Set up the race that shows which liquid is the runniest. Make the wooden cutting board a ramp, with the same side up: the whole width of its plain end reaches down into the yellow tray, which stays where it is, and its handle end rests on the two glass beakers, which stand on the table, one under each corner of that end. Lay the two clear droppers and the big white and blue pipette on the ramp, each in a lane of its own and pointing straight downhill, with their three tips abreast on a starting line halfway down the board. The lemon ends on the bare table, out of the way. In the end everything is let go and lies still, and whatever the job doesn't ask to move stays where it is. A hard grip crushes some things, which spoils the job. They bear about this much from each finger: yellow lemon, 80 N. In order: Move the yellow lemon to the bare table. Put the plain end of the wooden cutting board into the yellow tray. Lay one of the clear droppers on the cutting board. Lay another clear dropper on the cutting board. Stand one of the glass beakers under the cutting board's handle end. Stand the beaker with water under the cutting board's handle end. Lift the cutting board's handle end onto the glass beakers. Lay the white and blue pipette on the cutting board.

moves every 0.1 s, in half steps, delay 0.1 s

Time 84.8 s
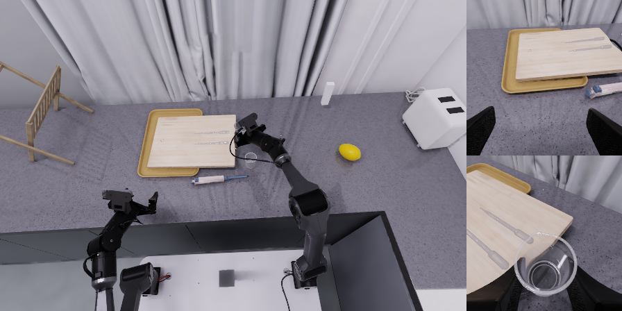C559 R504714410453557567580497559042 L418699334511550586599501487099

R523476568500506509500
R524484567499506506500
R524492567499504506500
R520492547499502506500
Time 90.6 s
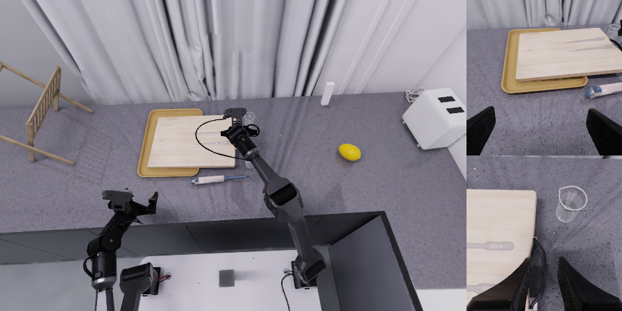C559 R503717410503578562600496501028 L418699334511550586599501487099

R513520511501502483493
R515520511503502484500
R514522509503502484500
R513522511501502483500
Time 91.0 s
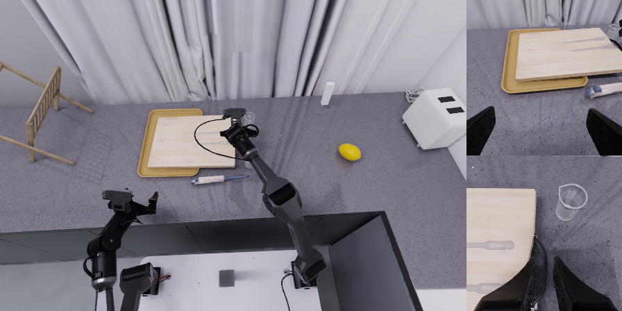C559 R503717410504578562600495499020 L418699334511550586599501487099

R511520510502500486500
R508514506501500489500
R507502503501500494500
R504498502
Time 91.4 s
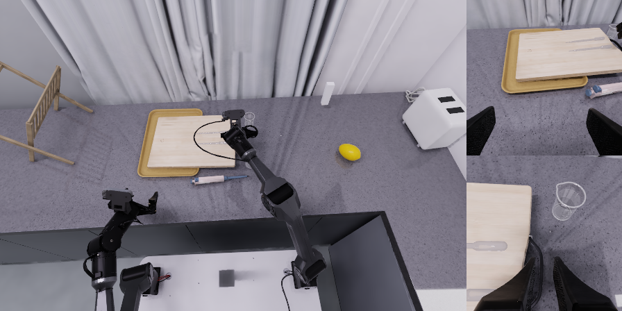C559 R504720411509578562599489499020 L418699334511550586599501487099

hold
hold
hold
R498520499
R498538499
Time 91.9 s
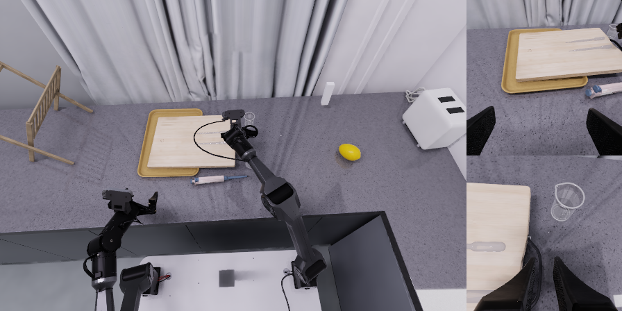C559 R504721411510578562599488499020 L418699334511550586599501487099

R498542499
R497538501
R496528503
R497524501
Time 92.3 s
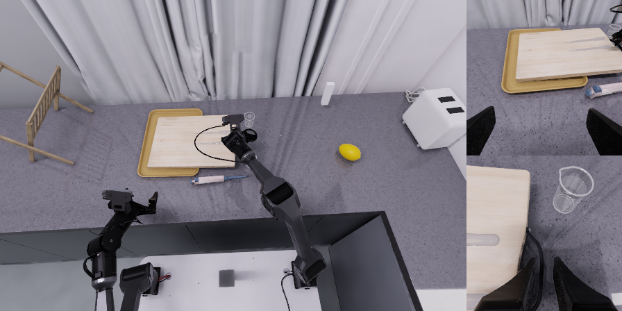C559 R504728410511578561599487499020 L418699334511550586599501487099

R497514501
R498504499
hold
R496500498
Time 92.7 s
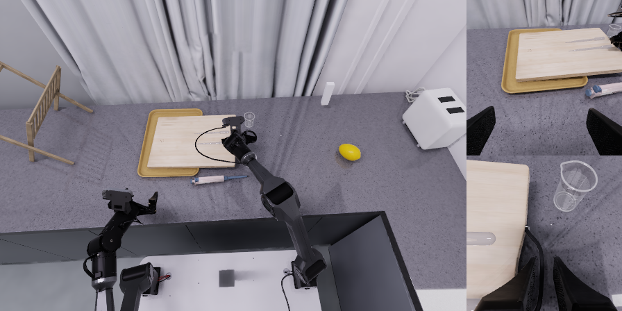C559 R505730411511578562599487499019 L418699334511550586599501487099

R496500498
R496500498501500503490
R496500498501500503490
R498498499501500503495
R500496500
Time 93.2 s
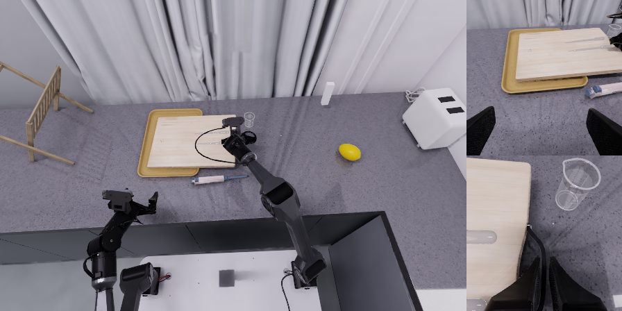C559 R504731411510578562599488499010 L418699334511550586599501487099

R501494498
R503494499
R502496501500500500490
R500498500500500500490
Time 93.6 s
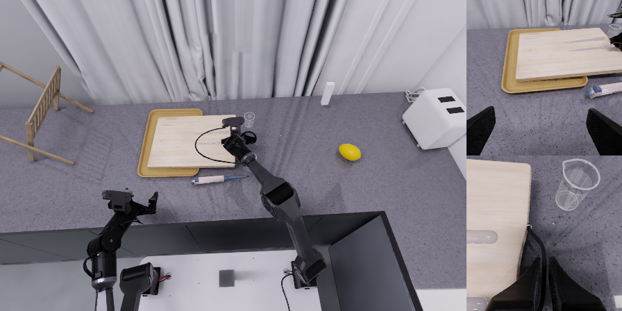C559 R504731410510577563599488499008 L418699334511550586599501487099

R502498501500500500494
R502500501500500500494
R502500501500500500494
R501484498
R501468498
R501470498
R500474500
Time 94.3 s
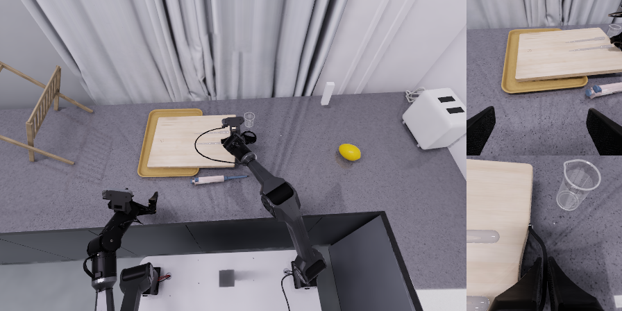C559 R504730410509578562599488500006 L418699334511550586599501487099

R501476503
R502476505
R502478505
R500478504
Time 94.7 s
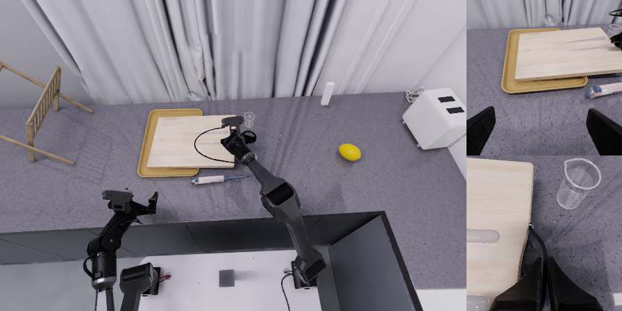C559 R503730409509579561599488500006 L418699334511550586599501487099

R500480504
R500482504
R500486504
R500488504
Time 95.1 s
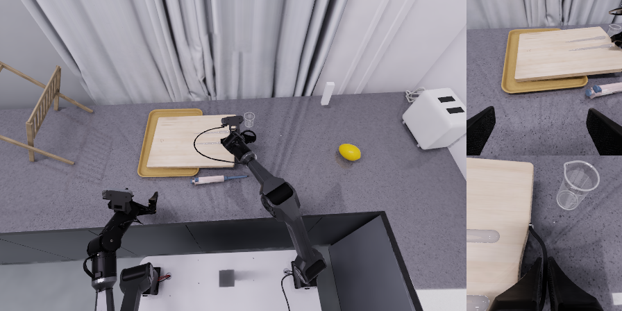C559 R503729409510579561599488500006 L418699334511550586599501487099

R500488504
R500490504
R501462503510498498495
R501436503515496496495
R510418503518494495495
R518404504522492495495
R536420508522492495495
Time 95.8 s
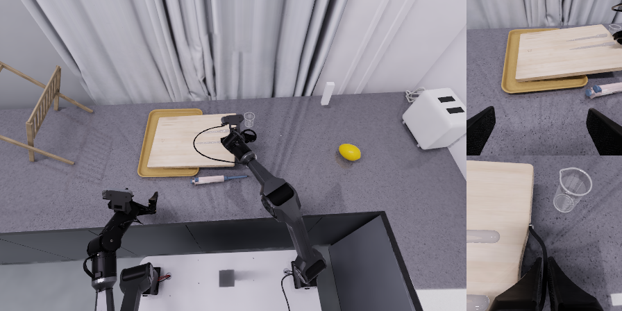C559 R504724409511577563599487500006 L418699334511550586599501487099

R550444511516492494494
R558468514512494499494
R560478518511496501494
R558484517511496501494
